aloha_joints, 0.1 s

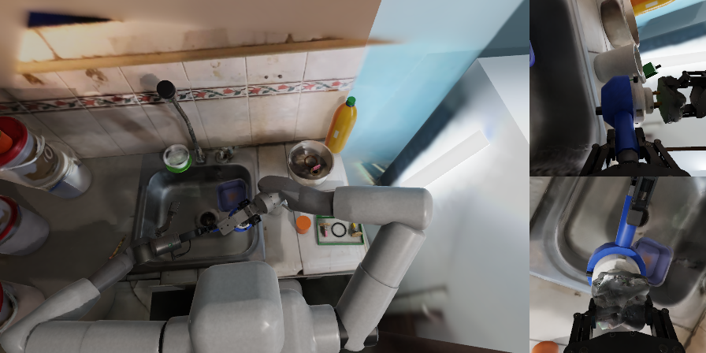R joints 128 28 -122 -114 53 28 39, 354 12 325, 15 34 -93, 81 49 31, 52. L joints -93 85 128 -117 -130 23 -26, 337 122 271, 33 -90 -27, -14 -33 93, 24. Camera 42 -45 1238, 45 -2 -89, -8 -100 -2
[-1.626, 1.486, 2.228, -2.041, -2.272, 0.396, -0.457, 0.34, 2.239, 0.495, -2.125, -1.982, 0.931, 0.482, 0.682, 0.72]

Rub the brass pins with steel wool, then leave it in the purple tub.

[-1.627, 1.486, 2.227, -2.041, -2.272, 0.396, -0.457, 0.00, 2.239, 0.502, -2.135, -1.978, 0.925, 0.480, 0.689, 0.16]
